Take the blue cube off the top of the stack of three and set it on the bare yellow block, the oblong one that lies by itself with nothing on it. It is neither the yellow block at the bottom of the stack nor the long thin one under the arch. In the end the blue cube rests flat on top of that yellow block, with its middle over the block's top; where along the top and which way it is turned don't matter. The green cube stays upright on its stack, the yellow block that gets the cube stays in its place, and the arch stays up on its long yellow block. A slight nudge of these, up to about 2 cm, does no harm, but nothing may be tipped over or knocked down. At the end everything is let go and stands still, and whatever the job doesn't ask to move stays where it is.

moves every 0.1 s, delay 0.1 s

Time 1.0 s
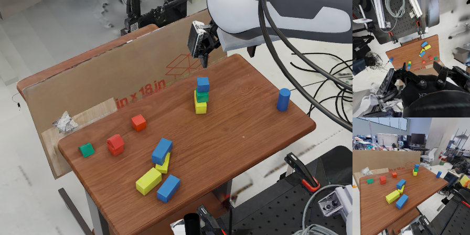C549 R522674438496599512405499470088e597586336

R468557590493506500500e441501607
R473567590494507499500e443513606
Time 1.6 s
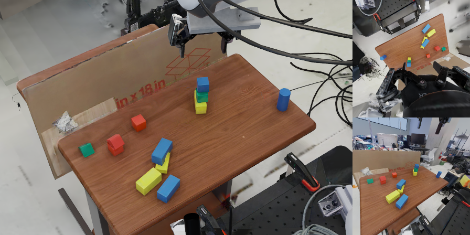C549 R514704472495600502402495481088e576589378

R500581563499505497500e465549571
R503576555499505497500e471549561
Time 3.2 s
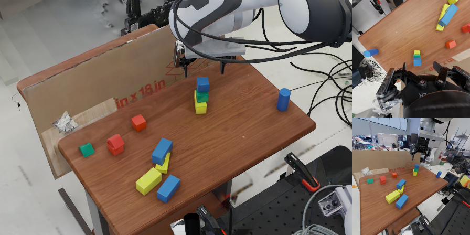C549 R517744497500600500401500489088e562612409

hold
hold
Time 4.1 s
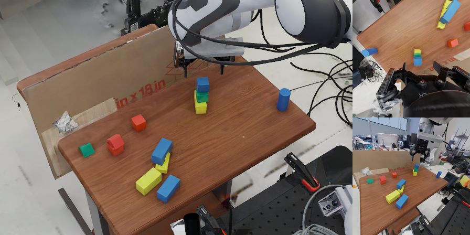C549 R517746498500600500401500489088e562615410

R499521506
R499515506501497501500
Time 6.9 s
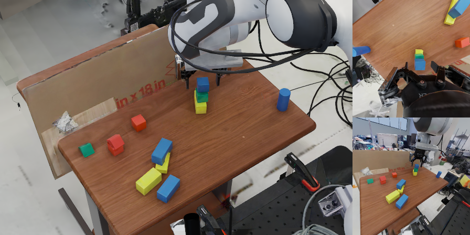C549 R517757500500600500401500486072e560622415

R500499499500500500460
R500499499500500500460
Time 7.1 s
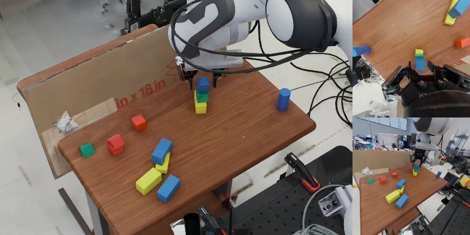C549 R517757500500600499401500486054e560622415

R501499499500500500460
R501499499500500500460
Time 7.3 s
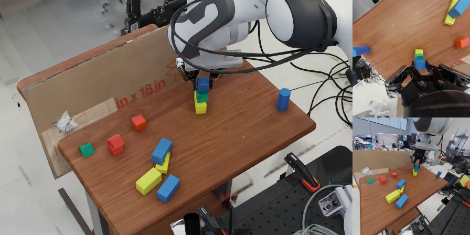C549 R517757500500600499401500486036e560622415

R501499499500500500469
R501499499500500500471
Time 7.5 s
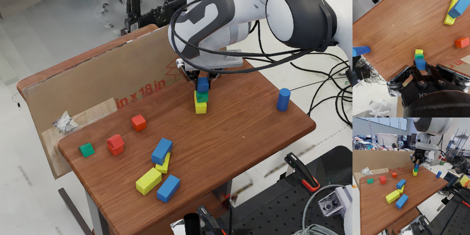C549 R517757500500600499401500486030e560622415

R501499499500500500471
R501499499500500500471
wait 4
R498489497
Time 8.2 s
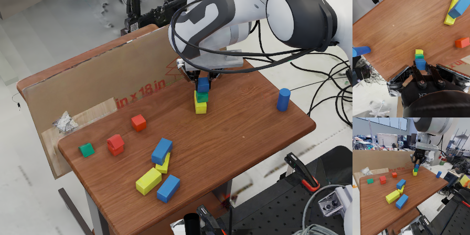C549 R517757500500600499401500487030e560622415

R497479494
R491477481
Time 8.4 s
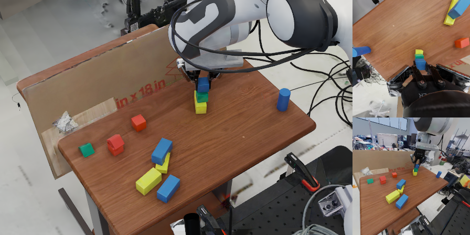C549 R517756500500600500401500486030e560621415

R486480468
R483485457500500499490
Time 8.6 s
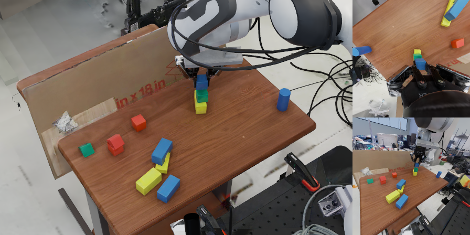C549 R515753498499600500401499485030e561618413

R480491452500500498490
R480495451
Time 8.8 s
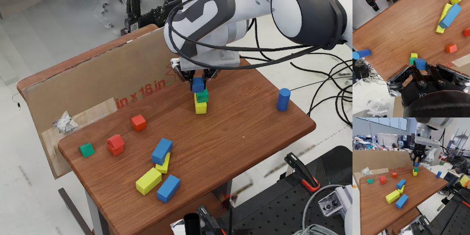C549 R512751492499600499401499484030e560615410

R481497452501501499490
R482497454
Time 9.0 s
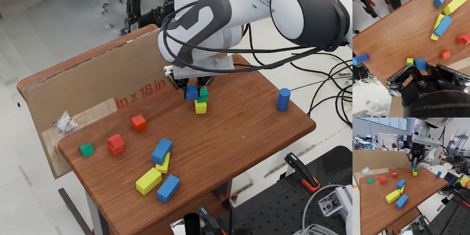C549 R508750485499600499402499483030e559613407

R483497456501501499490
R484497457
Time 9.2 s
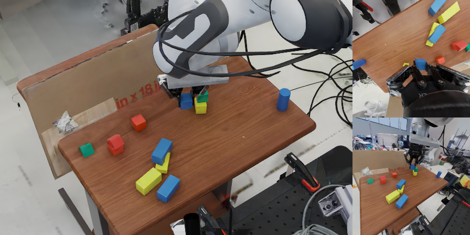C549 R505750478499600499402498482030e558610404

R483497457501501498490
R482497457
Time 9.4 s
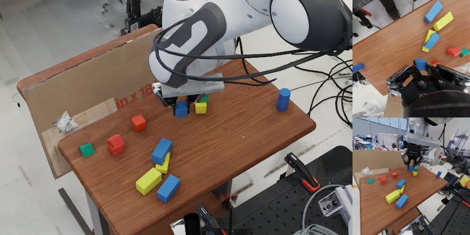C549 R502750471498600498402498481030e557609401

R481496458502500498490
R481496458
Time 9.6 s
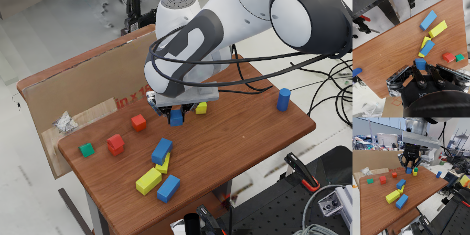C549 R499750464499600498402498481030e556607399

R481496459
R482497459502501499490
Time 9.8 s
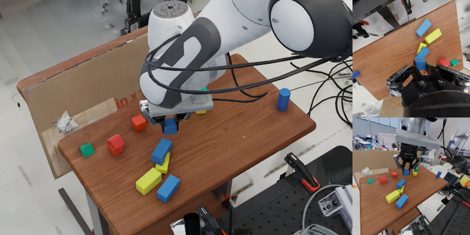C549 R495750457499600498402498479030e555606396

R481498460502500499490
R481500460
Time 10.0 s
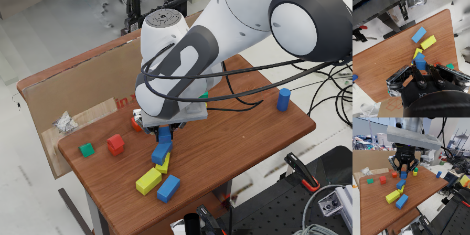C549 R492750450499600498402498479030e554604393

R481501461
R484511468502501499490
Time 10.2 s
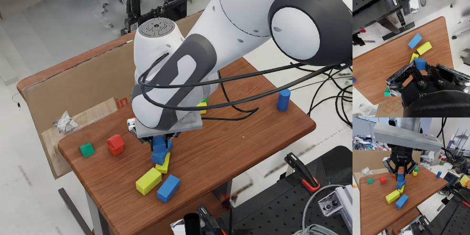C549 R489751444499600498403498478030e553604391

R487518477
R491522486
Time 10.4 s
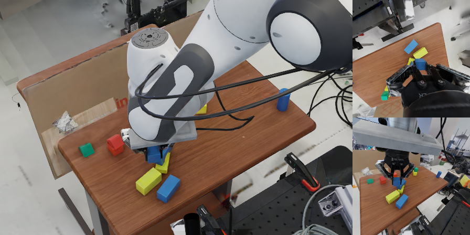C549 R486752438499600498403498477030e551603390

R492524493502502499490
R492524497502502498490
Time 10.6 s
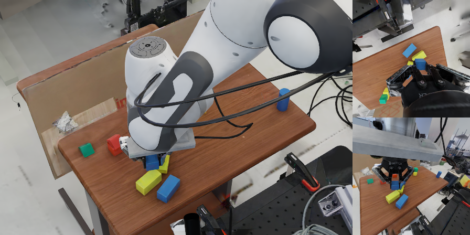C549 R486754435499600498403498477030e550604389

R492522501502502498490
R492520504502502499490
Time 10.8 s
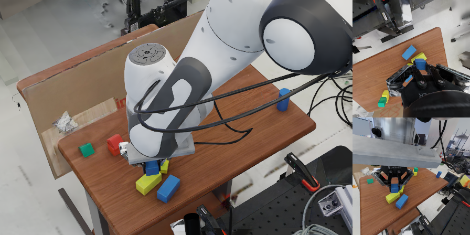C549 R486757433499600498403499477030e549605390

R492518507502502499490
R493517509502502499490
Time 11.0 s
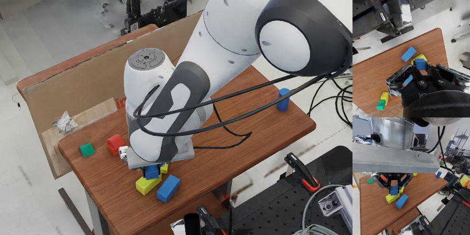C549 R486759432499600498403499477030e548606390

R493517509502502499490
R492517510503502499490
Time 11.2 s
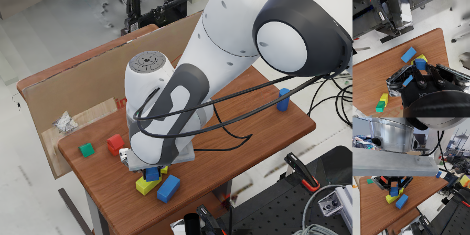C549 R486760432499600498403498477030e547607391

R492515510503502499490
R492513511502502498490
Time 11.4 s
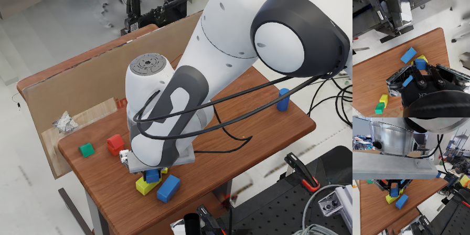C549 R486761432499600498403498477030e547608391

R492510510502502498490
R491508511502502498490
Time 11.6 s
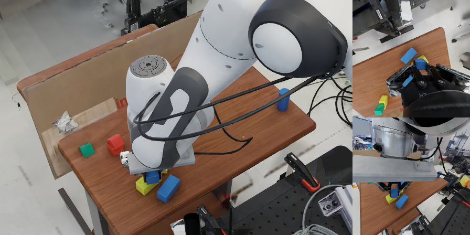C549 R486762432499600498403498477030e546608391

R492507510502502498490
R492507510502502498490
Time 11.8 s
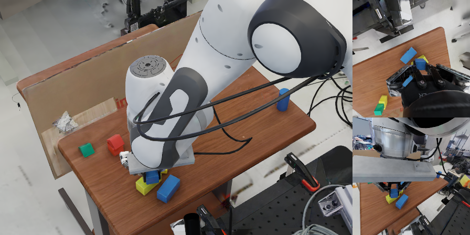C549 R485762432499600498403498477030e546608392

R494507508
R496506505
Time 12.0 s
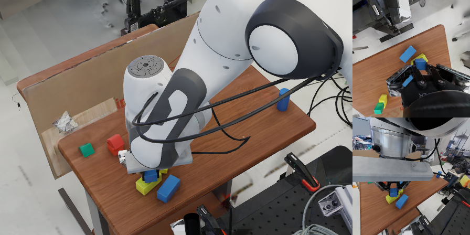C549 R484763433499600499403499477030e545609392

R499504502
hold
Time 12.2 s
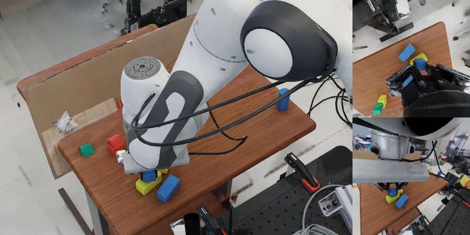C549 R484764434500600500402500478030e544611392

hold
R502498499
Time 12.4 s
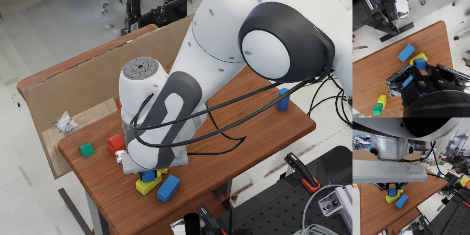C549 R483765435500600500402500478030e544611392

R502498499
R501498499
